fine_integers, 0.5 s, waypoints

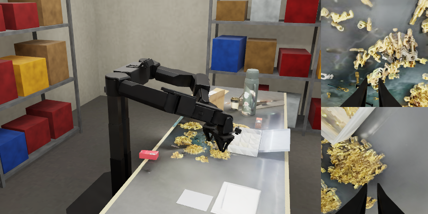R 696 -182 49, -1 0 -100, 72 -69 0, 16. L 598 -32 23, -2 1 -100, -5 -100 -1, 17. Base. Camera 919 -1604 792, -34 87 -34, 93 37 0
69585,-18230,4912,28906,12303,-121,1564,59756,-3159,2314,-31324,829,257,1684,0,0,0

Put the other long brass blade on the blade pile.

69735,-18173,5294,28930,12292,-61,1564,59862,-1461,2574,-31335,837,113,1800,0,0,4
